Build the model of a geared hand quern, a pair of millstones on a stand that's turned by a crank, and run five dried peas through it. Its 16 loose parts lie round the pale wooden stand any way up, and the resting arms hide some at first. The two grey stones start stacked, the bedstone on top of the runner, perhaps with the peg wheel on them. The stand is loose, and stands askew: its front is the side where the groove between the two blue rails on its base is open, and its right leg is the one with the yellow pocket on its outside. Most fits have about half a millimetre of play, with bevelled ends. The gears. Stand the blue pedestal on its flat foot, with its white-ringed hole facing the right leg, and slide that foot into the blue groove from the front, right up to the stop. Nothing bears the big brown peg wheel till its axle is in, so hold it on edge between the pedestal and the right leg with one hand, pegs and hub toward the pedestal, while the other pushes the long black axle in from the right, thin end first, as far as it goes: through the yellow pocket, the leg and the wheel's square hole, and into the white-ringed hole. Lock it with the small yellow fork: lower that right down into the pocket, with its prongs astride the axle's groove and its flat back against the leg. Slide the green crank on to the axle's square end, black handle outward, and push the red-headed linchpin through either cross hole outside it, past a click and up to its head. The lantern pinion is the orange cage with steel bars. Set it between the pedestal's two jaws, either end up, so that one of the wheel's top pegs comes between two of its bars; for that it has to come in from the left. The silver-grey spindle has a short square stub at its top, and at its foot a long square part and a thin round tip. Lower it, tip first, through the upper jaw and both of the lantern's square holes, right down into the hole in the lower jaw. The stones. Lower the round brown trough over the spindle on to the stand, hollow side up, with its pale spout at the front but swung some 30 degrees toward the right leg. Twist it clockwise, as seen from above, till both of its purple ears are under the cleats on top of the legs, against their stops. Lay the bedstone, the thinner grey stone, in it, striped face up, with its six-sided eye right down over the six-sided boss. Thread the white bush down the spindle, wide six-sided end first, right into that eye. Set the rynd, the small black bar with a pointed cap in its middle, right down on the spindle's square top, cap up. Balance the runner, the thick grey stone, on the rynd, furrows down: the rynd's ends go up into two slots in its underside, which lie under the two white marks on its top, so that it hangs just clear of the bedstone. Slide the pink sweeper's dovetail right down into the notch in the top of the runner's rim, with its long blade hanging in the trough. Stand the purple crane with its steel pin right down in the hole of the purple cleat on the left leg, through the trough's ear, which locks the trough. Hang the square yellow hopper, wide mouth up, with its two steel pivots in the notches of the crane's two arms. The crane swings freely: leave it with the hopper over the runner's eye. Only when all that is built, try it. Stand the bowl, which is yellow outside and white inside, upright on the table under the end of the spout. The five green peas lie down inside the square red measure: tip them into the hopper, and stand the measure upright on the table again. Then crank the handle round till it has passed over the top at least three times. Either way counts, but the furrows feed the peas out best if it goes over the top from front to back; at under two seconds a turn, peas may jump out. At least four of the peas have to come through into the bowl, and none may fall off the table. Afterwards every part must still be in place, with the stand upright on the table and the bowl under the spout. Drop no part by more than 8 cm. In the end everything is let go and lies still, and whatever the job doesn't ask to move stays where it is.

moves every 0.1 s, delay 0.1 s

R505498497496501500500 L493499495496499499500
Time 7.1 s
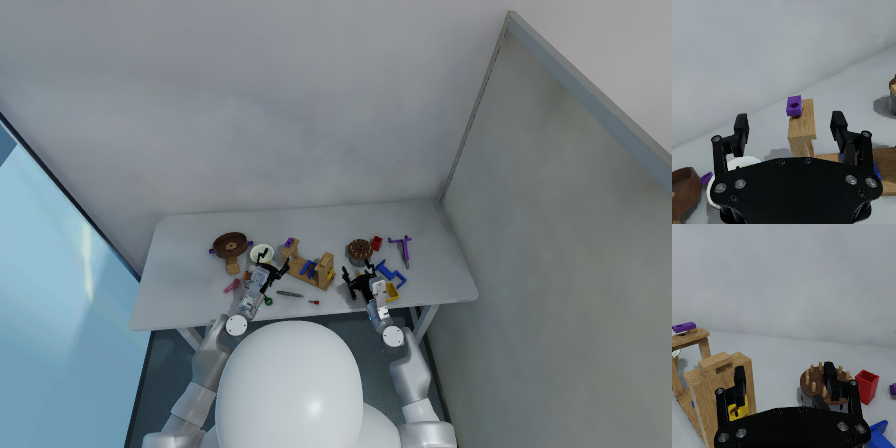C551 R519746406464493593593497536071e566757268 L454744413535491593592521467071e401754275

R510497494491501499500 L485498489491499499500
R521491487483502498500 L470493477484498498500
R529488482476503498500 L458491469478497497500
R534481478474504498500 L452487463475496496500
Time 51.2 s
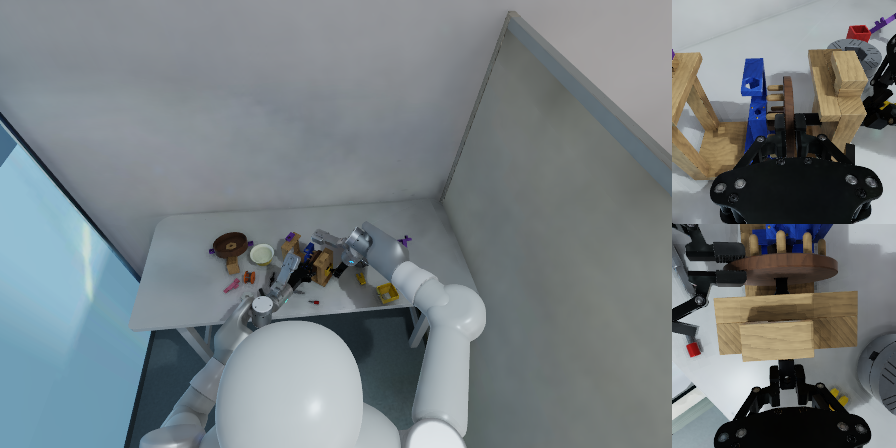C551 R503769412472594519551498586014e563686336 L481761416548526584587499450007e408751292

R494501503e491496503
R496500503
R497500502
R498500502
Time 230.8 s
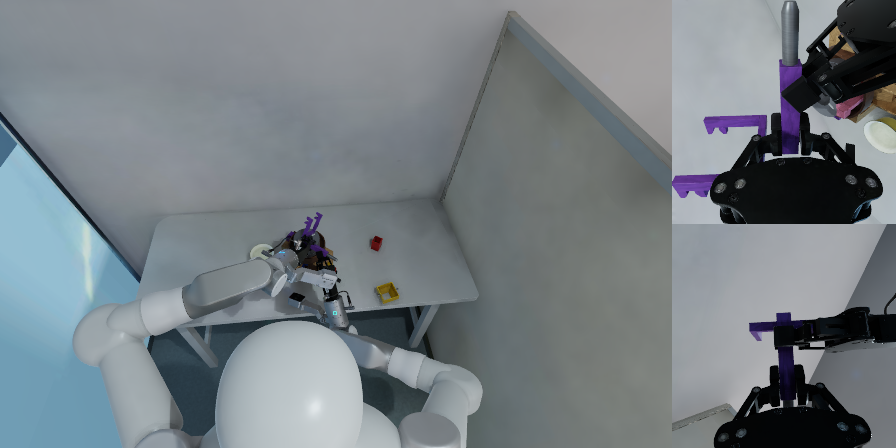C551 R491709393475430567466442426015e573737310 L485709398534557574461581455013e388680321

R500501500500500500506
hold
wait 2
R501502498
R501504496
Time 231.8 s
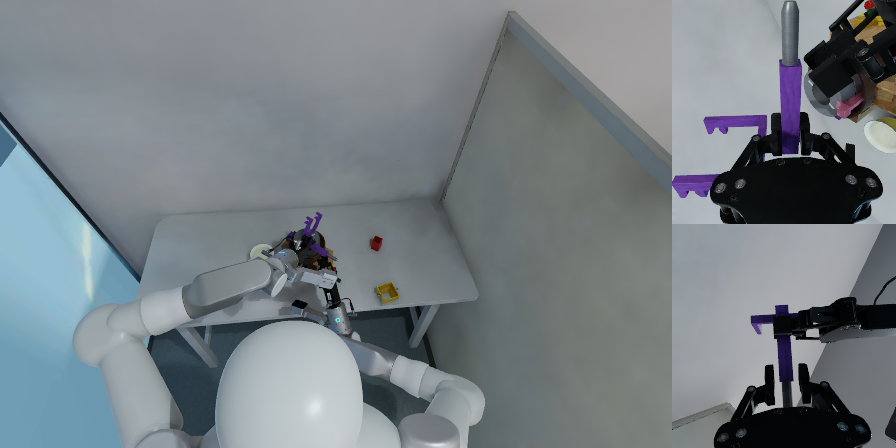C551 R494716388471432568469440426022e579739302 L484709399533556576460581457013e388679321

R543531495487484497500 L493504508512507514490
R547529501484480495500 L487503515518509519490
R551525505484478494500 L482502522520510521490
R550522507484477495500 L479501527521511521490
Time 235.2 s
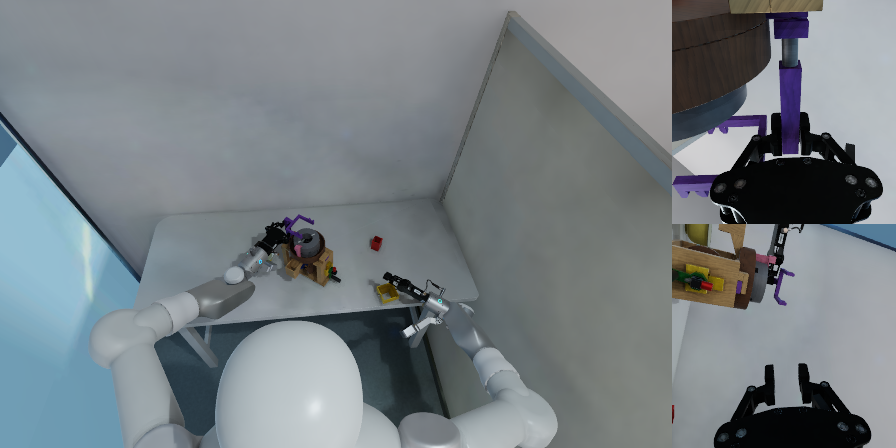C551 R542744394414480546502407464022e603719294 L462733438552499585415500552013e391693323

L500509500
L500508500
L500508500
L500507500
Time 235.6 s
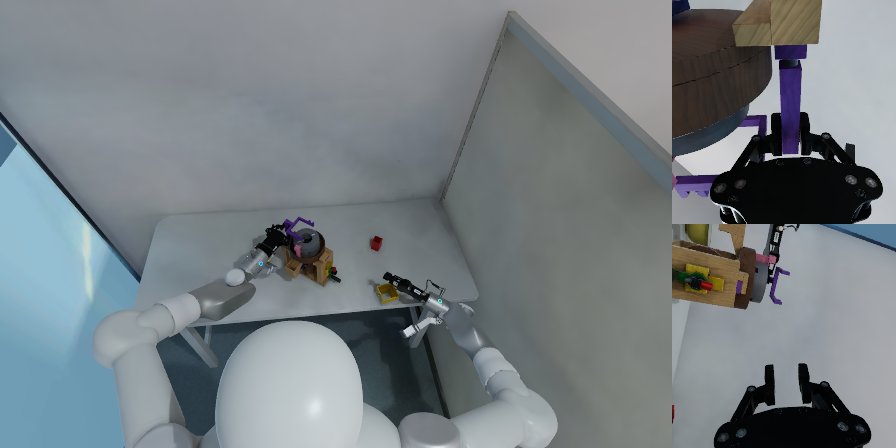C551 R542744394414480546502407464022e603719294 L462735438552499585415500552013e392694323

L500505501
L500503501
hold
hold
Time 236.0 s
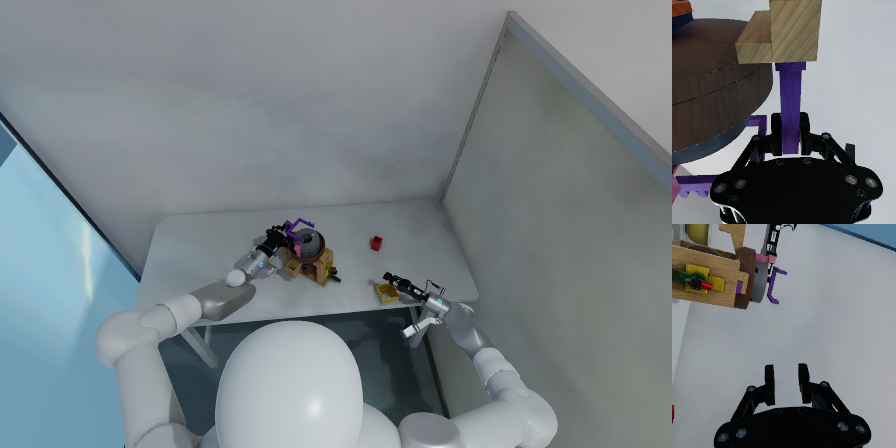C551 R542744394414480546502407464022e603719294 L462736438552499585415500552014e392695324

hold
L500501500500500500514
L500501500500500500511
L500501500500500500508
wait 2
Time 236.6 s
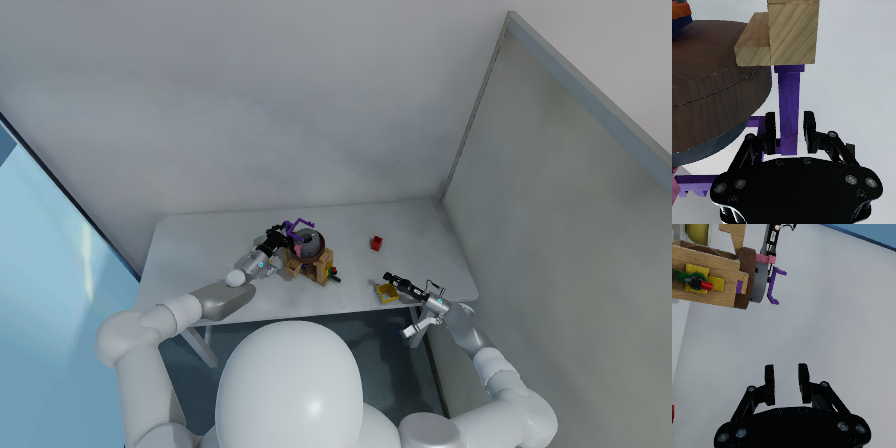C551 R542744394413481546501407464022e604717293 L462737438552499585415500552023e391695323

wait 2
R501503500500500495500 L498500497
R502507499500500490500 L496500493
R506510497500500481540 L489500485
R506515496499500473540 L483499478
R508515496500501469537 L471500473
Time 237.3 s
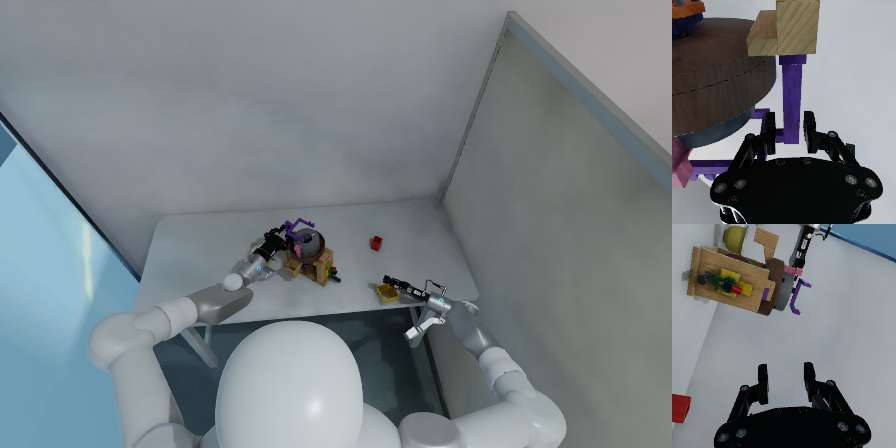C551 R544751392412510546471411465058e608712290 L458737431553499585415500553023e385693318

R507516495500500469518 L463501471
R507516494500500468507 L452502472
R506515494500500468500 L448502473
R505515494499500469500 L458501481
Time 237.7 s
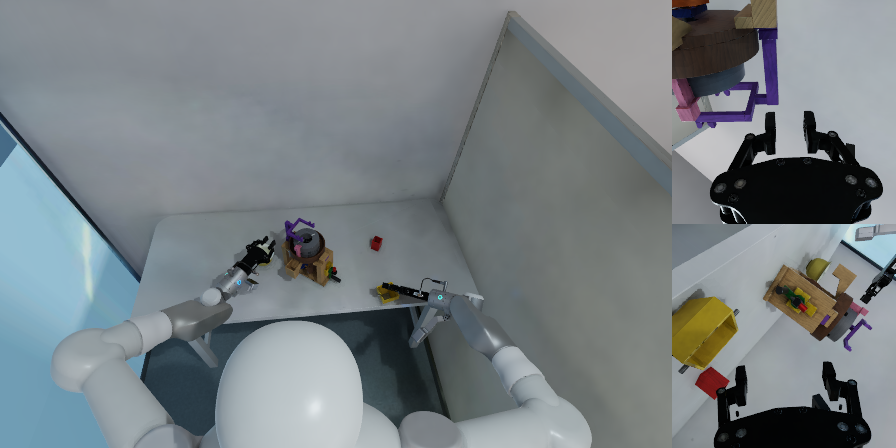C551 R547760390428550547432435466069e612704286 L440738419552500585415500552023e375691309

R505515494499500469500 L471500488
R506515494500499468500 L487498494
R505515494499499468500 L495499498e495504494
R503515495499500470500 Le498504496
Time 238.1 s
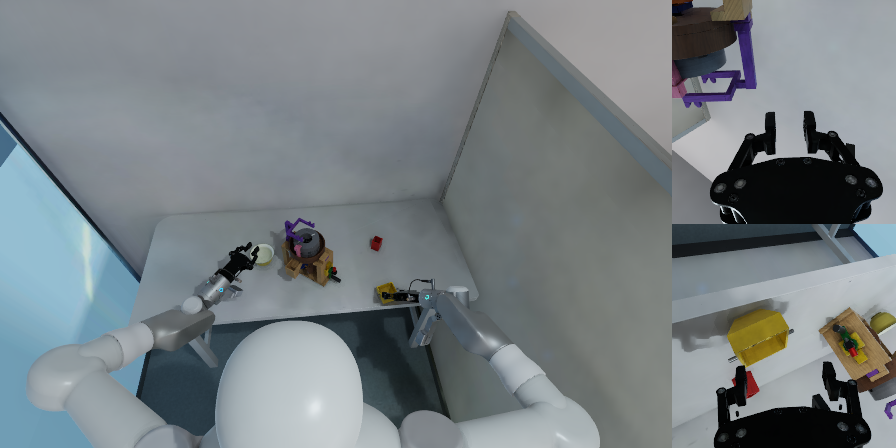C551 R551767388456577547411469467069e612702287 L435738417552499585415500552023e370691304

R501514495500499472500
R501511496499499480500
R499507497499499488500
R500503499500499494500
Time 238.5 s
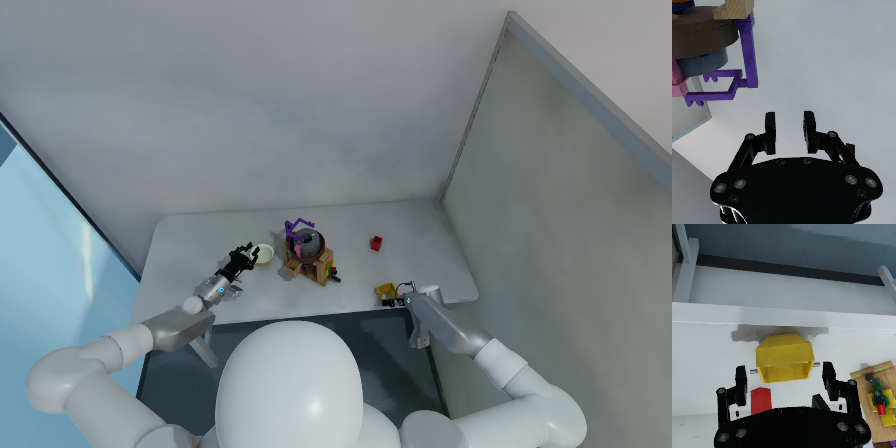C551 R552772387482587547406498466069e610704292 L435738417552499585415500552023e370691303

R498501499
hold
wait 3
R499502502
R498505504
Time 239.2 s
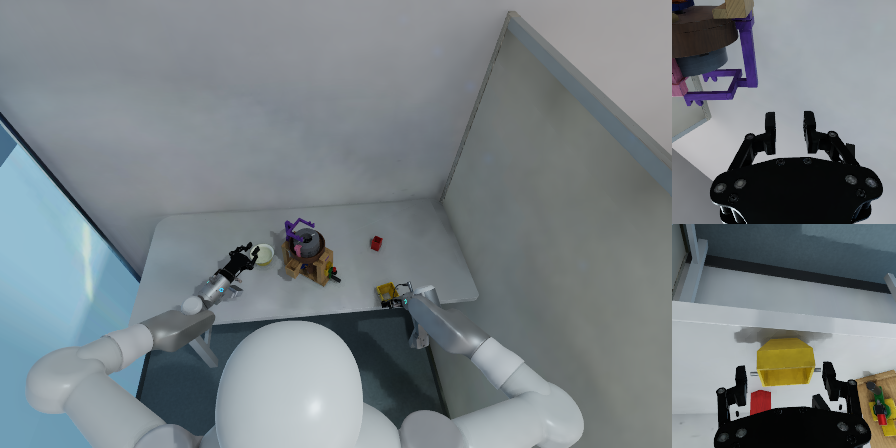C551 R551773387482587546406500465069e609705294 L435738417552499585415500552023e370691303

R498510508
R498514510
R498514508
R499513506
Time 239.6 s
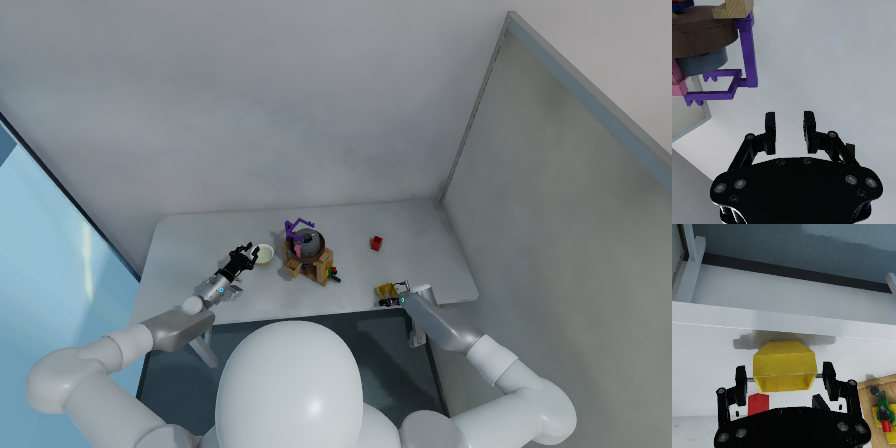C551 R550777390482587547406500465069e607706296 L435738417552499585415500552023e370691303

R500509504
R500506502
R501503501500501499460
R501502500500501499460
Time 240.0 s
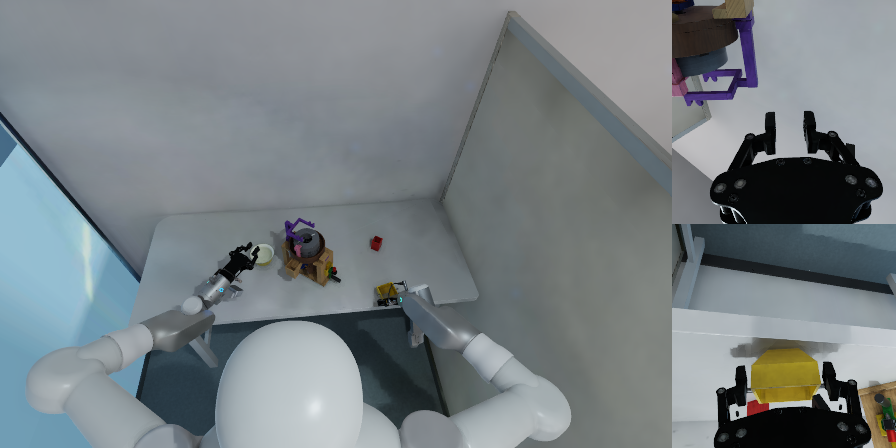C551 R550779391483587547406500466061e606708297 L435738417552499585415500552023e370691303

R500502500500500500460
R501502500500500500460
R501502500500500500460
R501499499
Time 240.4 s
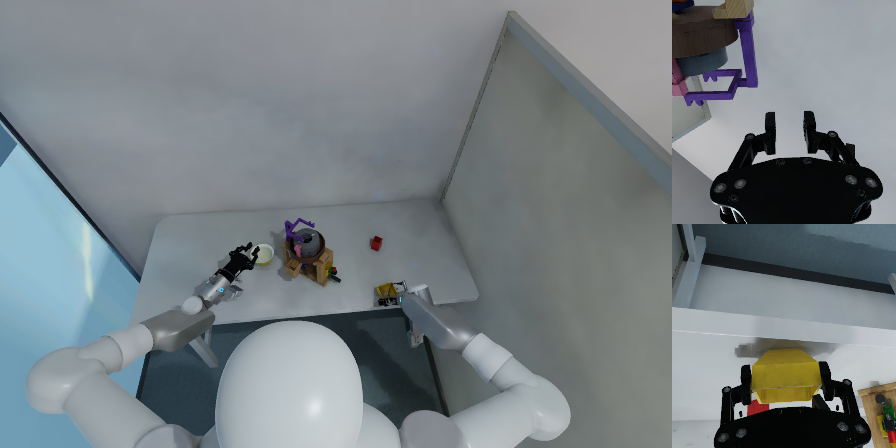C551 R550779392483587547406500465061e606708297 L435738417552499585415500552023e370691303

R501495499
R501485500
R501476501
R501474503
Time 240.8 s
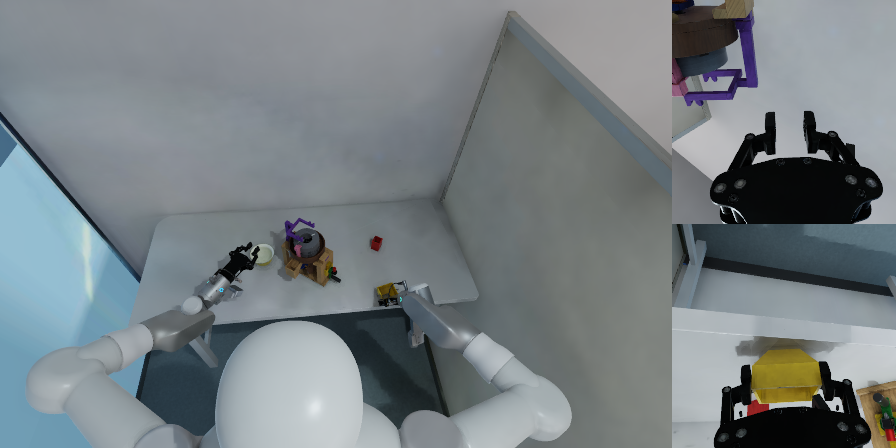C551 R550775391483587546406500466061e607707297 L435738417552499585415500552023e370691303

R500478503
R500487502e502491501
R500493502e501493501
R501497501
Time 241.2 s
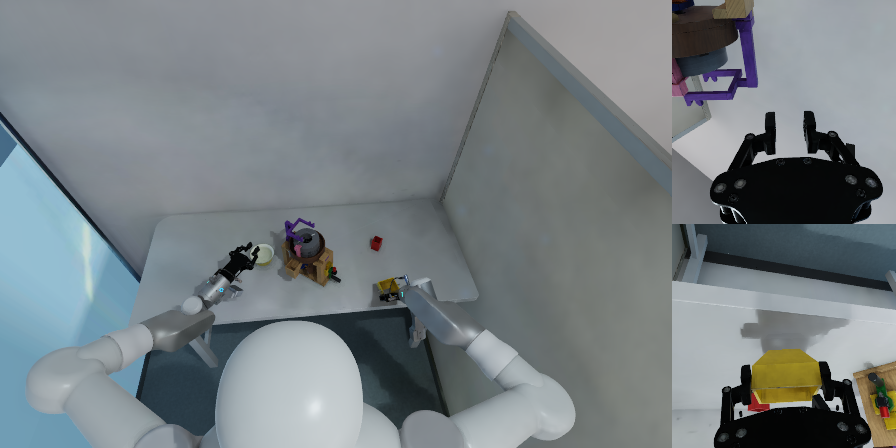C551 R550770391483587546406500466061e607704297 L435738417552499585415500552023e370691303

R500498501
R500498501
R500498501
R500498501
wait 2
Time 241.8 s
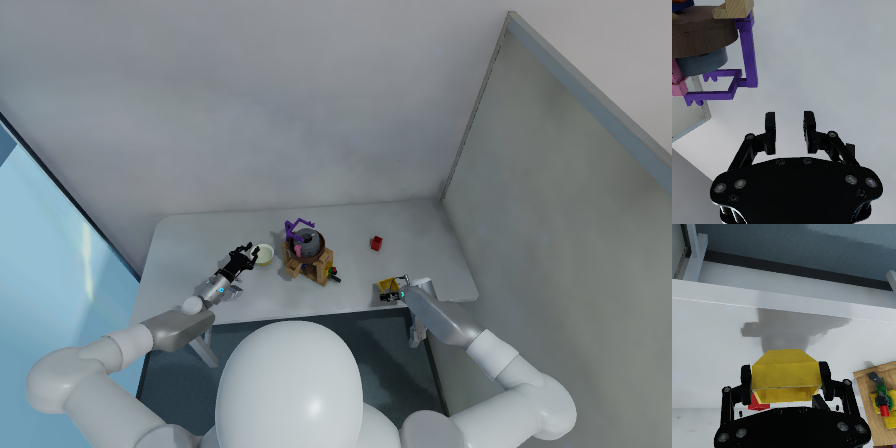C551 R550770391483587547406500466061e607704298 L435738417552499585415500552023e370691303

hold
R495493503
R490487505499499500490
R477473510499495500490
R470463515499493499490
R463457521500491500490
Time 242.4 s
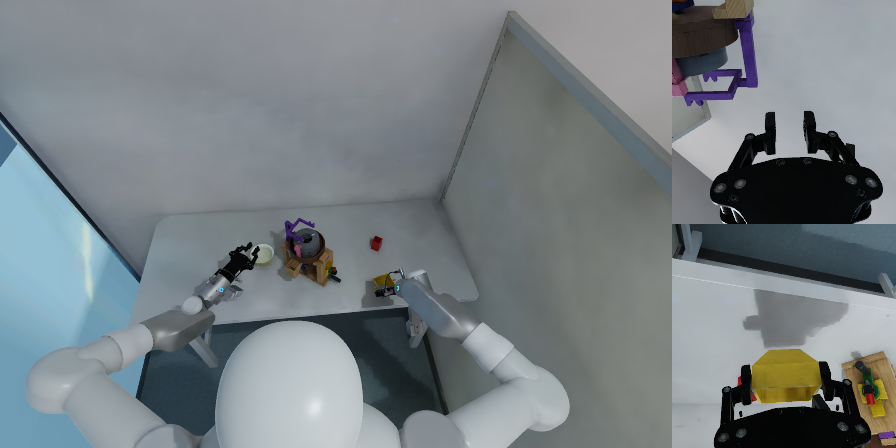C551 R542761394481588543408500460061e603702304 L435738417552499585415500552023e370691303

R460456523500489500490e479480536
R458457523500488500490e476474536
R460458524501488499490
R458461525501487500490
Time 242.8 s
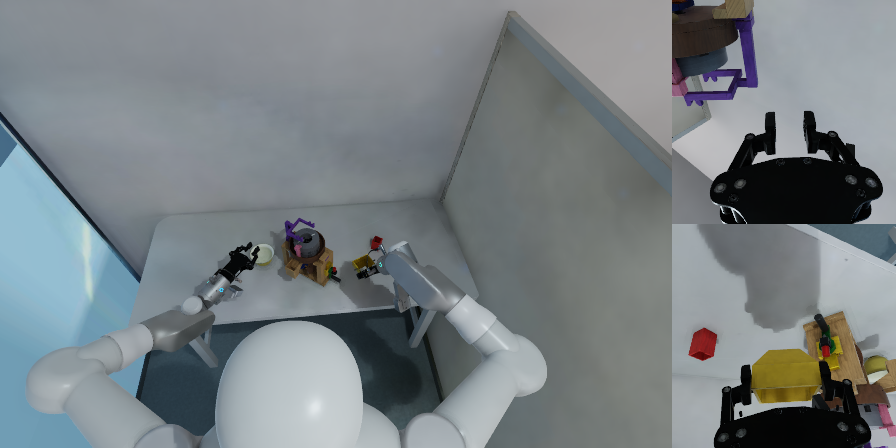C551 R522742403472588539418499442061e591691319 L435738417552499585415500552023e370691303

R458462525501487500490
R459463526501487499490
R457466526501487499490e455459524
R455471527501486500490
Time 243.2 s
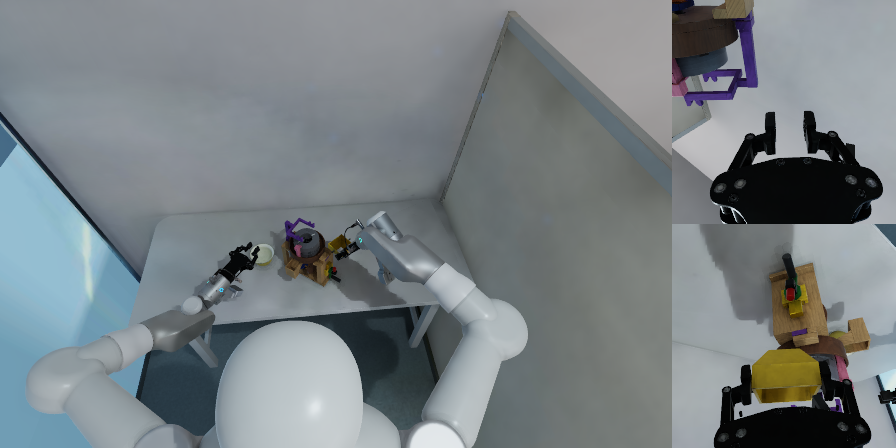C551 R502728412463587532433499426061e574677329 L435738417552499585415500552023e370691303

R456474529502486500490
R458488527501488500490
R460498526502488499490e434491513
R474508518501492499490e451500508
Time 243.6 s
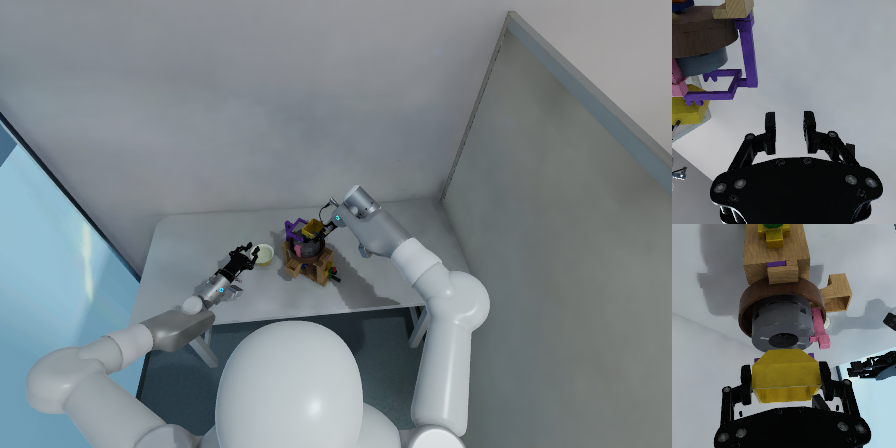C551 R485723420457586526448499415061e556670334 L435738417552499585415500552023e370691303

R487510513501497499490
R496508507
R498505502
hold
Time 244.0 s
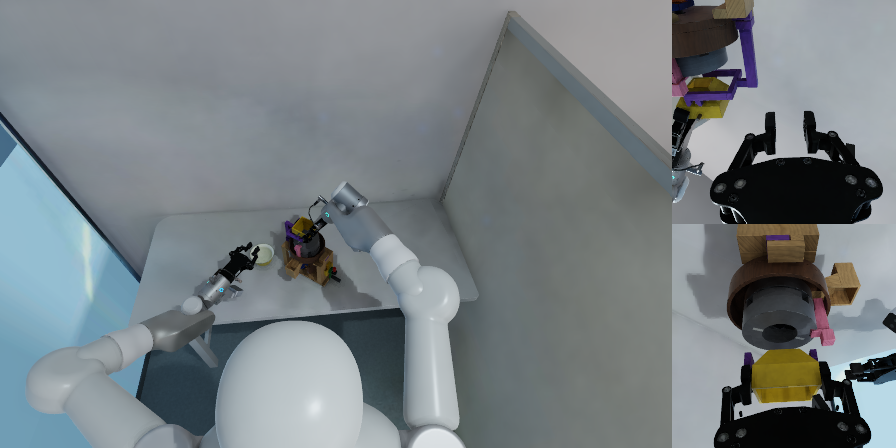C551 R482725424456586525450500413061e545671336 L435738417552499585415500552023e370691303

hold
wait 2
R500502500
R500503500
R501506500
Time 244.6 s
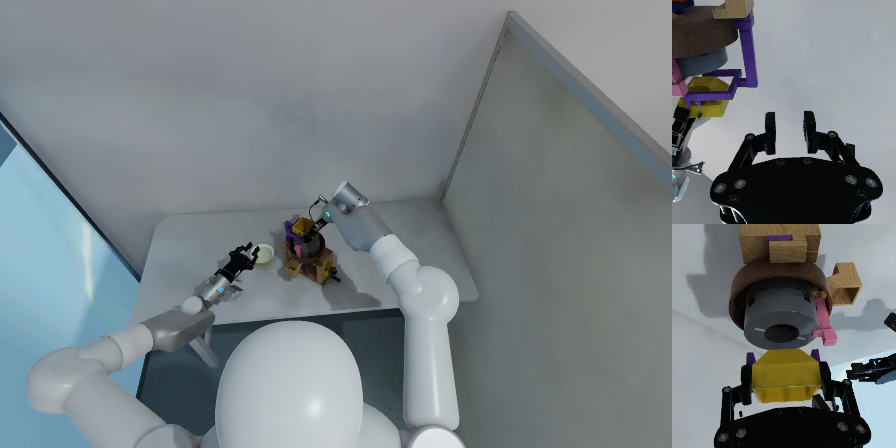C551 R482726424457586525450500413061e545671336 L435738417552499585415500552023e370691303

R501508501501501500490
R500509500
R499508499
R500507499
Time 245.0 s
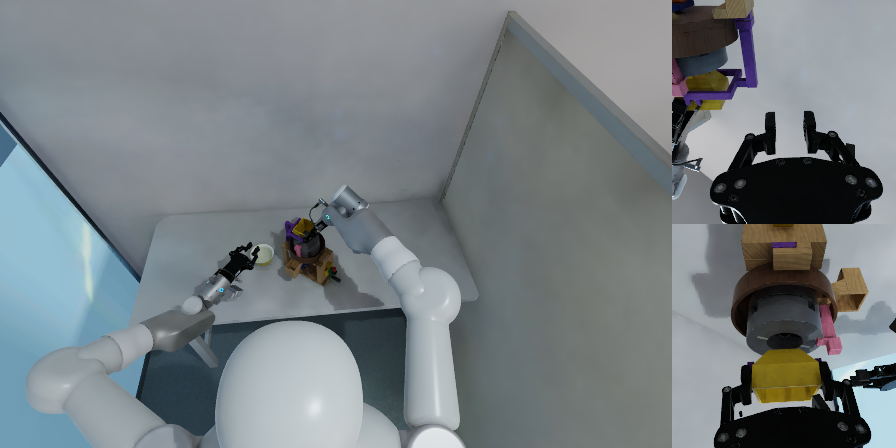C551 R482730424457586527449501414061e546672336 L435738417552499585415500552023e370691303

R500506500
R499506500
R499505500
R499503499
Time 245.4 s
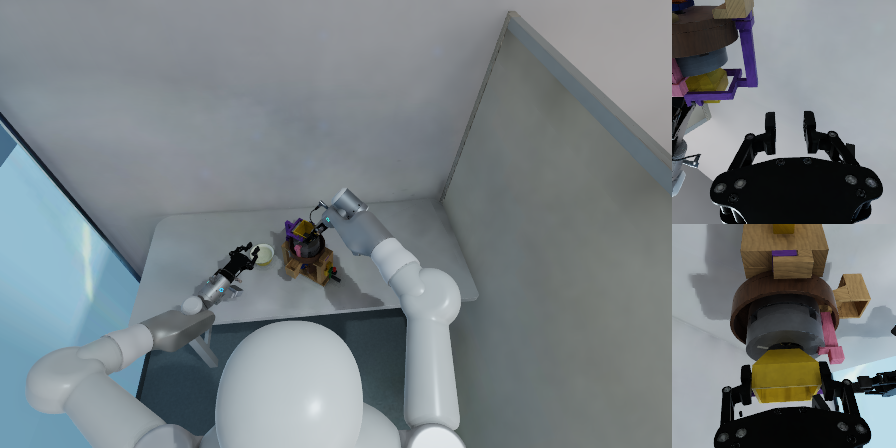C551 R482732424457586526449501414061e547673337 L435738417552499585415500552023e370691303

hold
hold
hold
hold
R500501500500500500514
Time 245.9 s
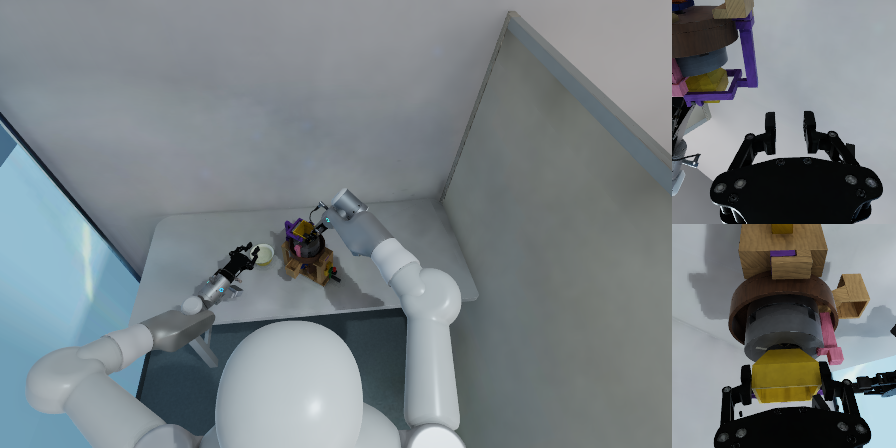C551 R482732424457586527449501414061e547674337 L435738417552499585415500552023e370691303

R500501500500500500508
R500501500500500500507
hold
hold
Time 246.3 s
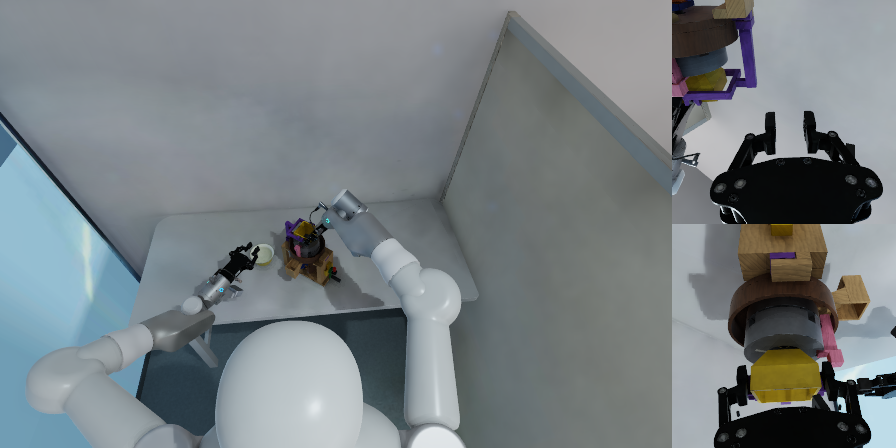C551 R482732424457586526449501414068e547674337 L435738417552499585415500552023e370691303

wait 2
R502496499 L501503501498500504500
R503493498499500499500 L501507501496499507500
R509486496 L503511502492498514500
R514481495 L505517503489497521500
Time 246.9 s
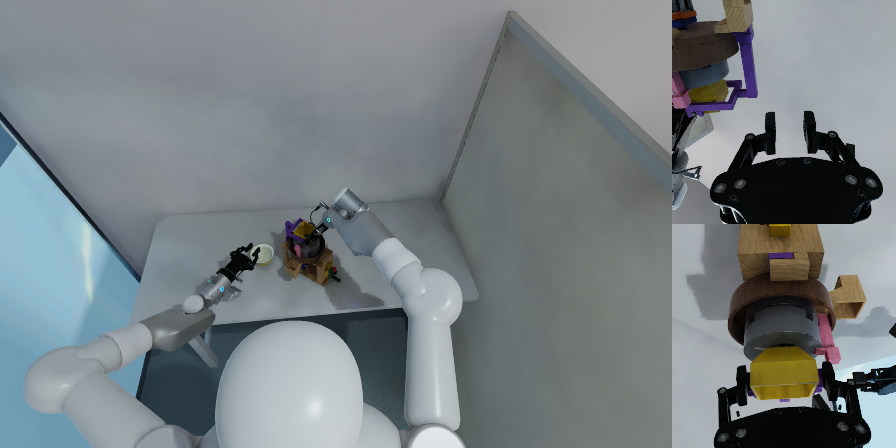C551 R483730423457587526450501414068e549672336 L435743417550513586414494551023e371688304

R528487494499501497500 L507514504488497524500
R537496494498501494500 L510516504487497525500
R549510496497501491500 L510516505487497525500e516486517
R556519498497500490500 L511517504487497526500e522489522
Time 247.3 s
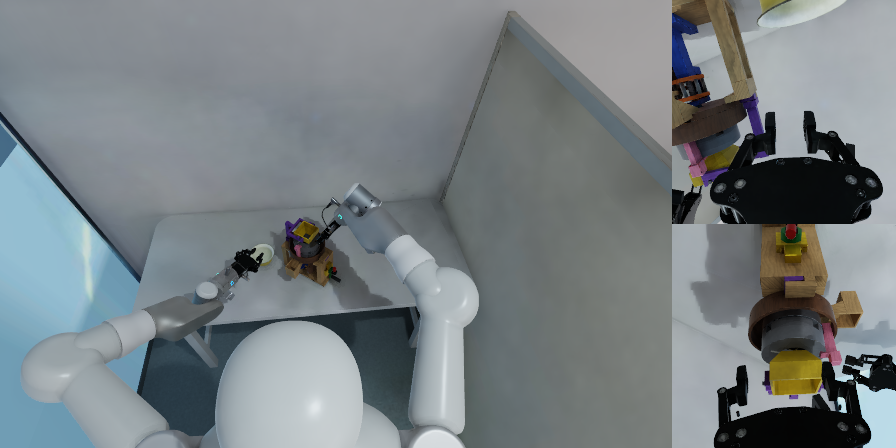C551 R497728421464590524449502414068e555668334 L437752418533548582417473549023e376680309

R557523499497500490500 L511516505487497525500
R555522498497501491500 L512517505487497525500
R540516498498501493500 L511517506488497526500
R527511499499500495500 L511518505487497526500
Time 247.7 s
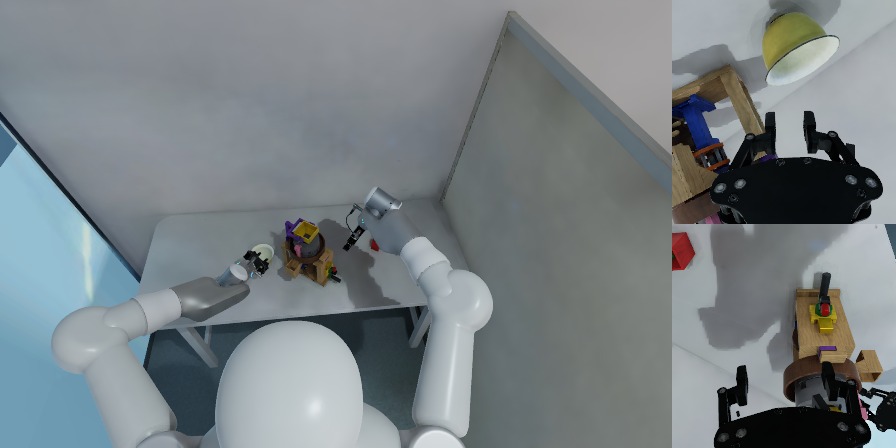C551 R519737421476595521449506414068e560668333 L439761420505572570428455552023e390676320

R511505499 L511518505487497524500
R504502500 L511517506488497523500
L508514504492498517500
L507509503495499511500e531511509
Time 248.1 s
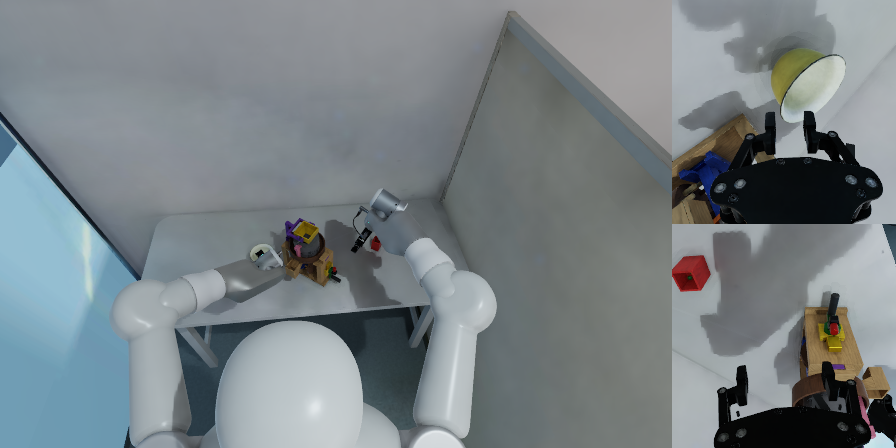C551 R521738421478595521450507414068e562668333 L442767421478580556441444558023e409676330

L502505501497499505500
L504502501
hold
hold
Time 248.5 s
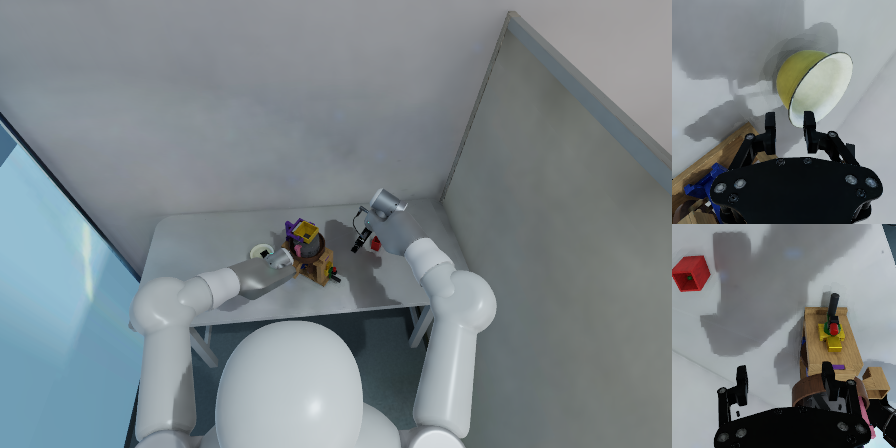C551 R522738421478595521450507414068e562668333 L442769422474581553443443559023e415679332

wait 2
L500502502
L499505504500501500500
L497510507500502500500
L495514509
L495513508499501501500
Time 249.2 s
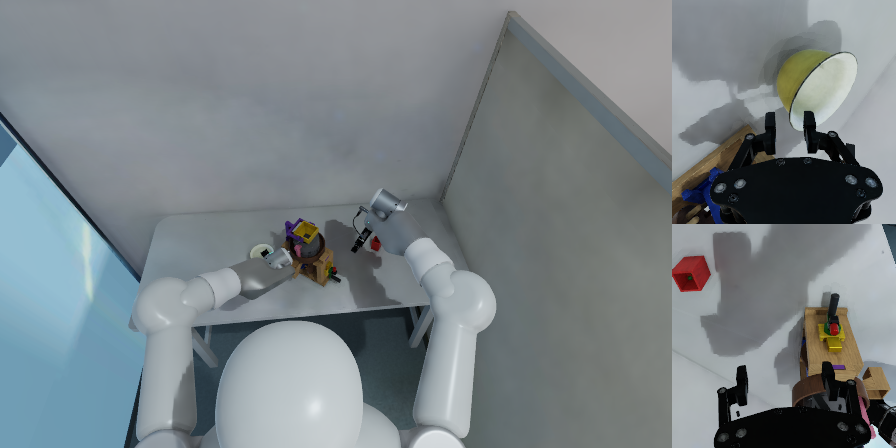C551 R522738421478595521450507414068e562668333 L441772424475581553444443560023e416680333

L497511507
L498507505e499510501
L498505502e496509500
L499503500500500499477
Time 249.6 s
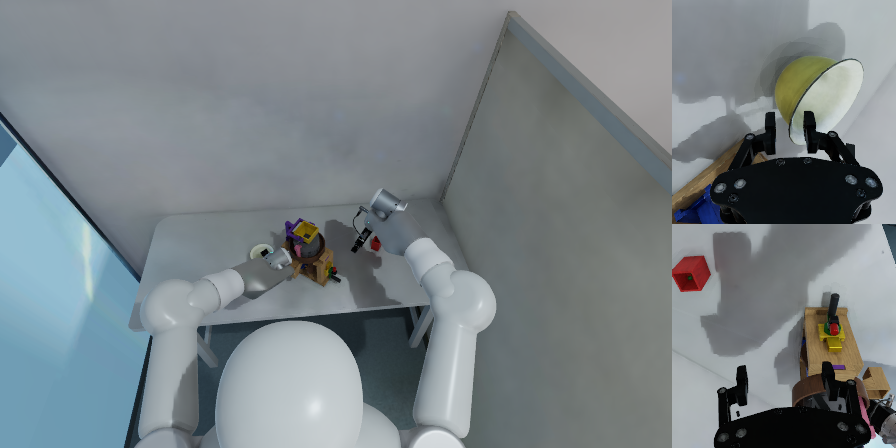C551 R522738421478595521450507414068e562668333 L440775426475581553445443561023e418683333

L498501500500500499477
L499500500500500500488
hold
hold
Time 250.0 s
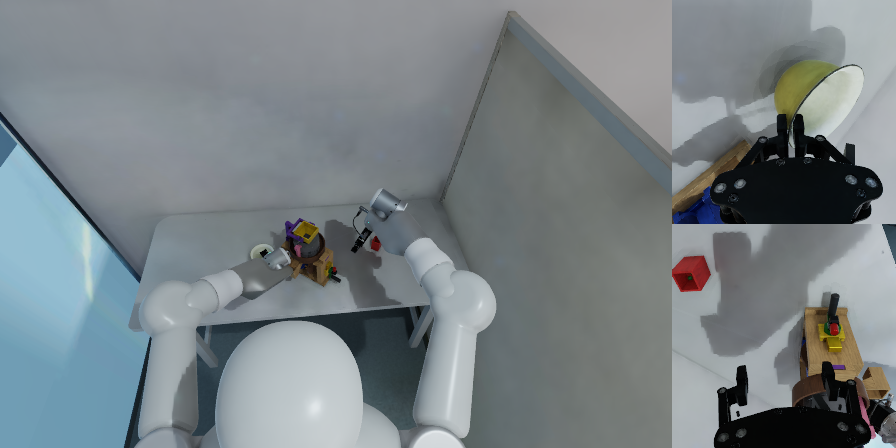C551 R522738421478595521450507414068e562668333 L440775427476581553445443561004e417684333

hold
L500497500
L500494500
L500484500
L499476500
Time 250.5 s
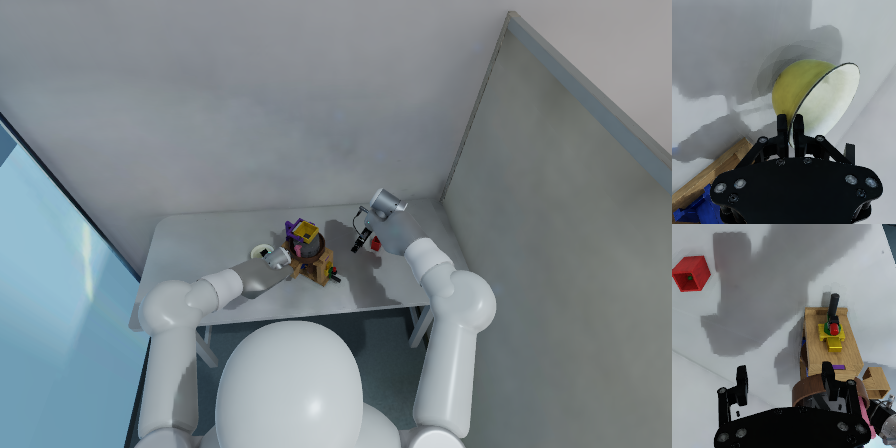C551 R522738421478595521450507414068e562668333 L440773426475581553445444562004e417682333

L499475502
L499480502
L500489501
L499495502
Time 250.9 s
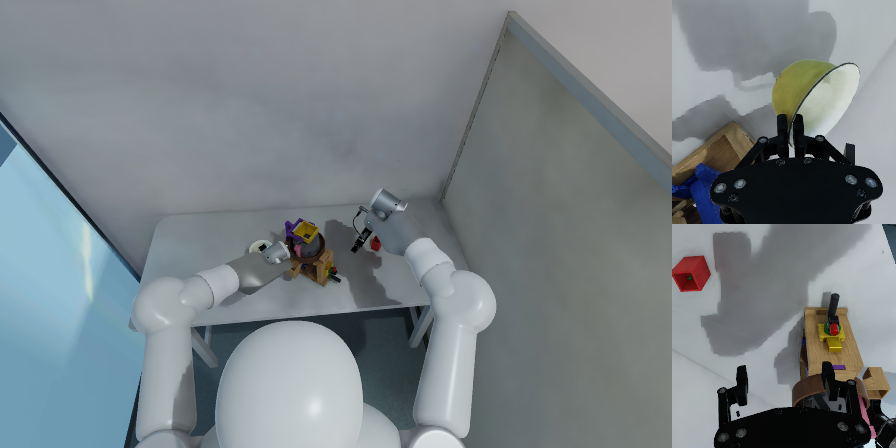C551 R522738421478595521450507414068e562668333 L440766426475581553445443561004e416678332

hold
hold
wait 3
L503501493501503500497
L508503484502506501497
